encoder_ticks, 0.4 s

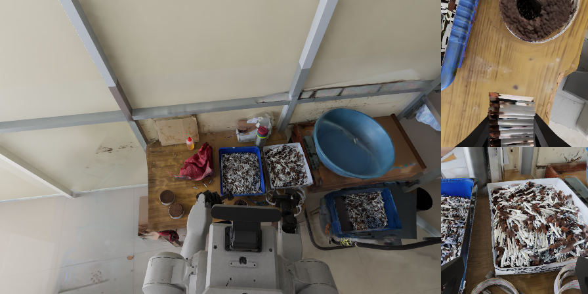R joints 31 -3 -4 126 -3 -25 -1, 443 -259 167, 93 -4 -36, -4 -100 2, 89. L joints -15 1 -10 -119 -77 35 95, 365 76 84, 10 -33 -94, -93 -38 3, 34. Camera -17 54 1432, 49 2 -87, 5 -100 0
2404,2015,2006,3478,2013,1759,2039,89,1877,2059,1932,691,1171,2447,3132,34

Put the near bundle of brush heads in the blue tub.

2405,2016,2009,3476,2015,1762,2037,89,2162,2281,1710,806,1391,2437,3172,18
